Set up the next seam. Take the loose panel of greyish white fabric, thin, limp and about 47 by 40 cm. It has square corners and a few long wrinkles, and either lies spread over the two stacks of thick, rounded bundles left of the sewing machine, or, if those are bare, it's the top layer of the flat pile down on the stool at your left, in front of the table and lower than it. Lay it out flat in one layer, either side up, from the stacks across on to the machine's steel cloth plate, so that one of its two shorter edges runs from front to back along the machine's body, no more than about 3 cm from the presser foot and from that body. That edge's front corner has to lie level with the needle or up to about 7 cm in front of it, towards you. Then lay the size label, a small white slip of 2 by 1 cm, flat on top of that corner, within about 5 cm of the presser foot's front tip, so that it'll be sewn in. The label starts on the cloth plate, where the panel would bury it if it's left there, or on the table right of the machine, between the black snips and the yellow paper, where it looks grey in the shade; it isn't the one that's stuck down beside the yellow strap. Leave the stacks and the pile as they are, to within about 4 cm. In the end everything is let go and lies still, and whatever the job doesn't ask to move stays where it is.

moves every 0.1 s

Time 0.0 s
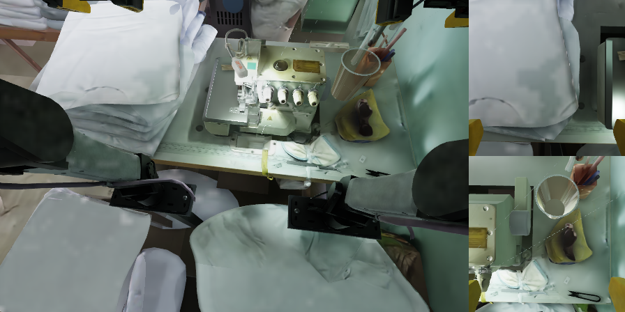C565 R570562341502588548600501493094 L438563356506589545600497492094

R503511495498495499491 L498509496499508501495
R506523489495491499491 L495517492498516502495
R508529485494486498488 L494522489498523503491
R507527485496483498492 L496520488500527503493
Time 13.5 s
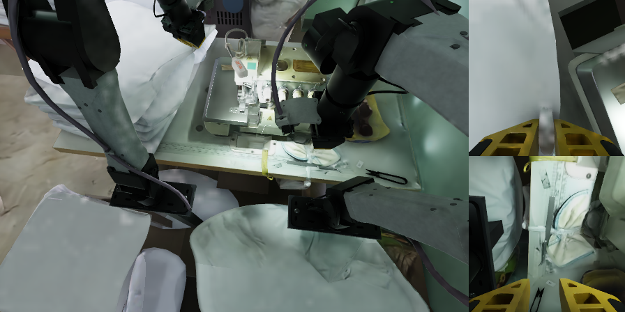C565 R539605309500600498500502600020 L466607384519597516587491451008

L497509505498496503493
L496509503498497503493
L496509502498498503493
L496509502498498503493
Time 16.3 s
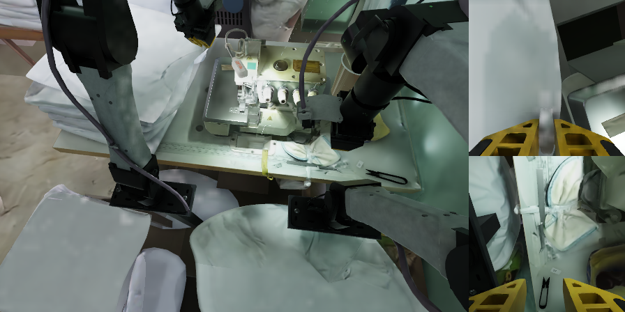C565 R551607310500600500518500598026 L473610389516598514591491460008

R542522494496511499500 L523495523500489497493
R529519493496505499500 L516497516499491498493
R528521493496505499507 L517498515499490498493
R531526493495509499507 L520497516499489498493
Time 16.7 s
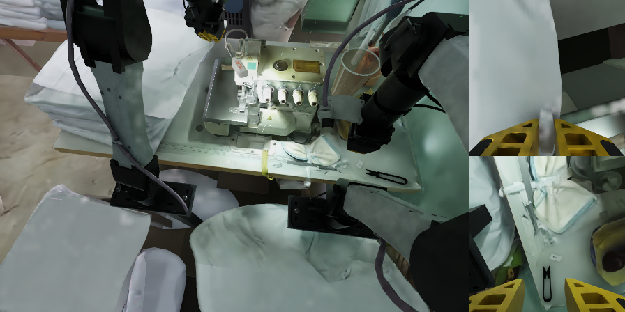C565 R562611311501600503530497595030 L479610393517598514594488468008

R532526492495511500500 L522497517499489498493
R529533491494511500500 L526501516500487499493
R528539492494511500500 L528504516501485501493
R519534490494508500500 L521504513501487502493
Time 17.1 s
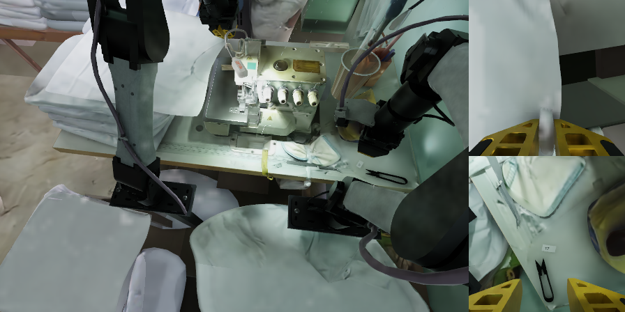C565 R571617313502600502543497590032 L487610397517597515596487476008

R515536488494508501500 L517506510502487502493
R514538489495509501500 L512507508502487502493
R513540488494509502500 L510507510503487503493
R506529486494506502500 L507507508502491502493
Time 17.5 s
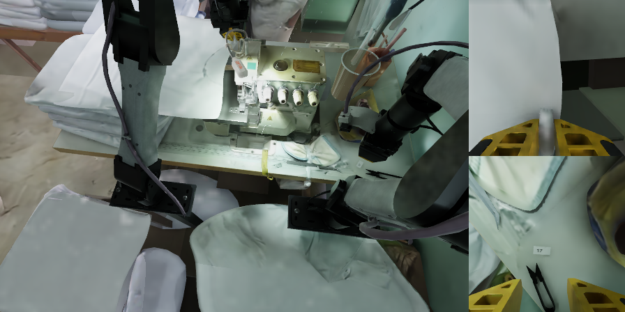C565 R578627313503600501551498586032 L494613398513598517598489486008

R504525487495505502500 L504506509502493502493
R504525488496506501500 L502504509503495501493
R504526488495506502500 L501504508503496502493
R502524486494506502500 L502505506502497502493
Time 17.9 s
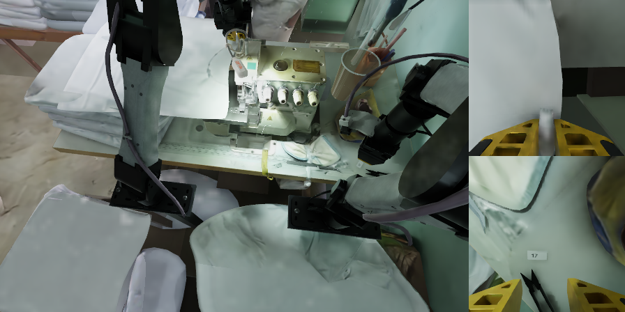C565 R580632314503600501554497584032 L495614399512597519599490490008

R502521487495506502500 L501507503501498502493
R501520486495505501500 L500508504501498502493
R500520486495505502500 L499509502500498502493
R500519486495505502500 L499509502500498502493
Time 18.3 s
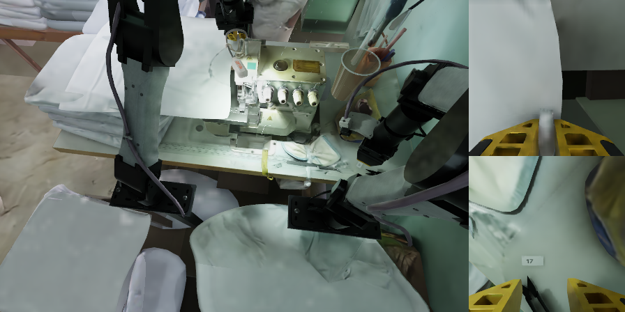C565 R581635314503600501557497582032 L496614399512597521599490490008

R500519486495506502500 L499509501500498502493
R499516486496505502500 L499508501500498502493
R498514485495504502500 L498507501
R497512485495503502500 L498505502
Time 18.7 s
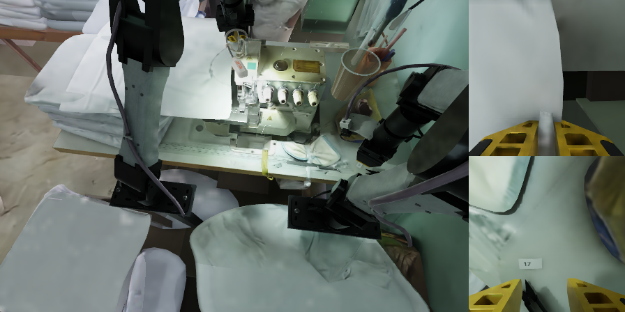C565 R582637314503600501559498581032 L496615399511597521599490491008

R497512486496503502500 L498504502
R497511486496503501500 L498504502
R497511486496503501500 L498504502
R497508490496502501500 L499504501
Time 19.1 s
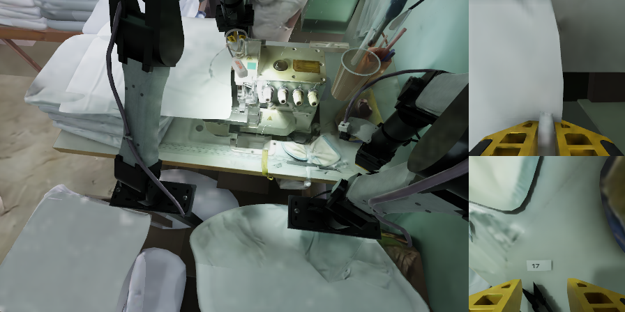C565 R581639312502600498560500580032 L496616400510597521599491492008

R499505494 L500503501
R500502497 L500503501
hold
hold
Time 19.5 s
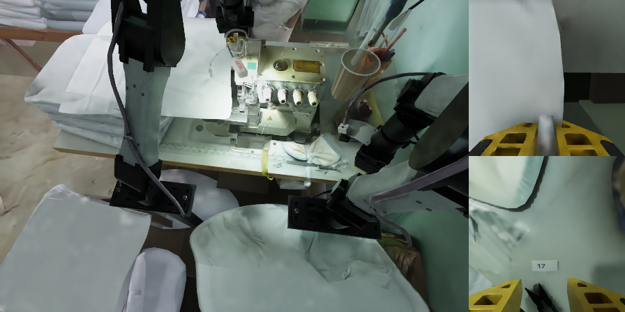C565 R581640310502600496561501579032 L495617400509597521599492492008

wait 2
R500503499
R501508499
R501509498
R501510497
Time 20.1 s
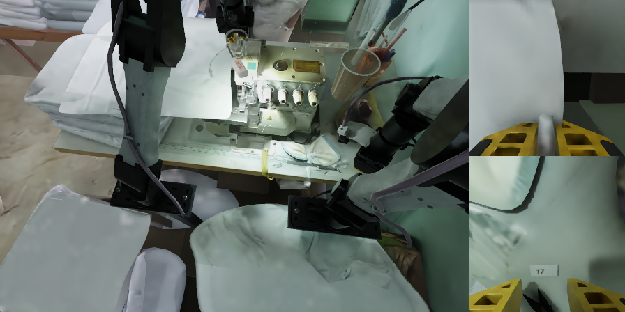C565 R582642310502600497562501579032 L495617400509597521599492492008

R501510498
R501510498
R500508498
R500505499
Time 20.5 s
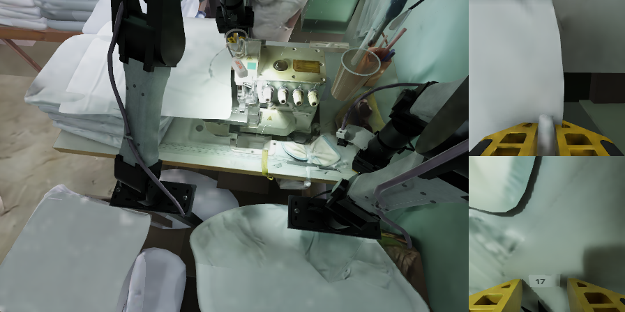C565 R582645310502600497562501578032 L495617400509597521599492492008

R500503500
hold
R500501500
hold
hold
hold
hold
R500500500
hold
R500499500
R500500500500500500500
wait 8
R500500500501500499500
hold
R500499500
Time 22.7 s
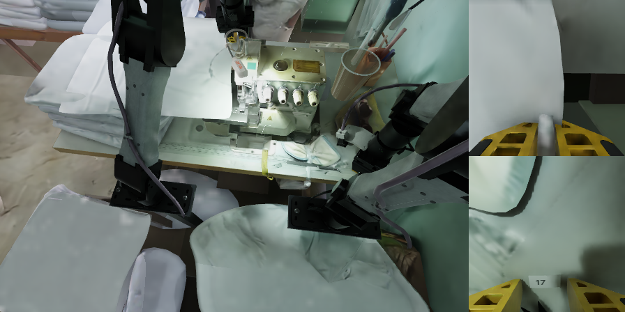C565 R582645310503600497562501578032 L495617400510597521599492492008

hold
R500500500
hold
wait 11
R500500500499500500495
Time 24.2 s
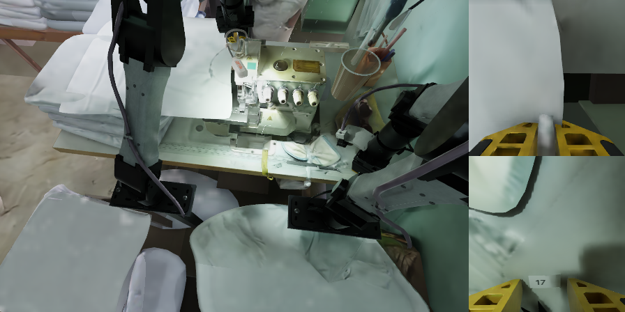C565 R582645310503600498562500578031 L495617400510597521599492492008

R500501500499500500495
R501500500500500500495
R501500500500500500495
R501500501500500500495
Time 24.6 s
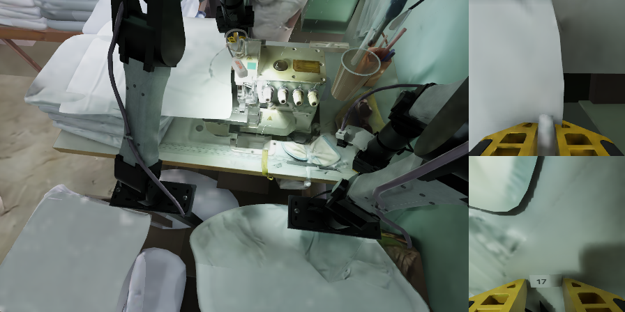C565 R582645309503600497562500578025 L495617400510597521599492492008

R500501501500500500495
R500500501500500501495
R500500501500500501495
R500501501500500501495
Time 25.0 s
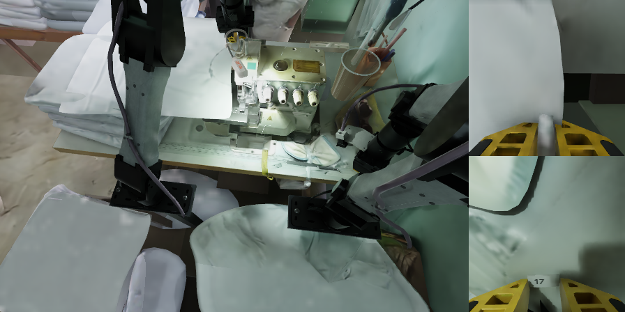C565 R582645309503600497562500578021 L495617400510597521599492492008

R500500502500500501495
R500500502500500501509
hold
hold
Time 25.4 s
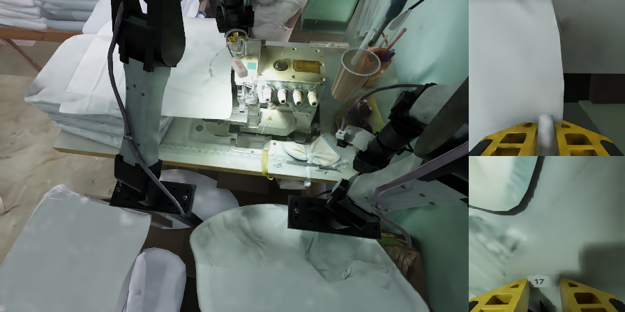C565 R582645309503600497562500578021 L495617400510597521599492492008

hold
R500500500
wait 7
R500497500
R500495500
R500490501
R501485502
R503485505
R507487510504500497500
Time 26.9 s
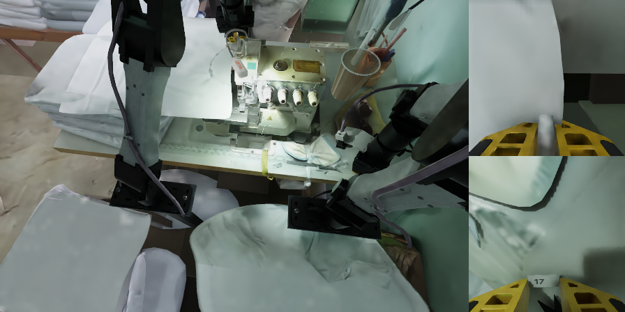C565 R580644307501600494562504578021 L495617400510597521599492492008

R507489510504500497500
R506490509504500497500
R506491509504500497500
R506491509503500498500
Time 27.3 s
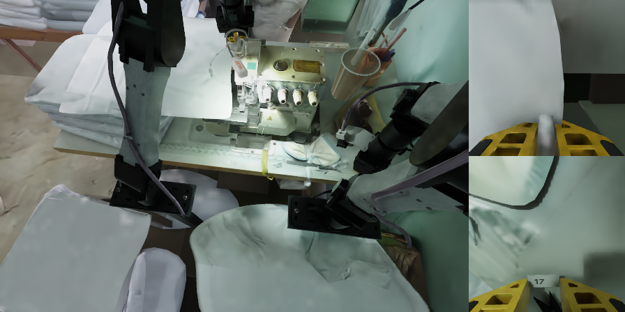C565 R581643308502600496562502578021 L495617400510597521599492492008

R505493507
R503495505
R501498502
hold
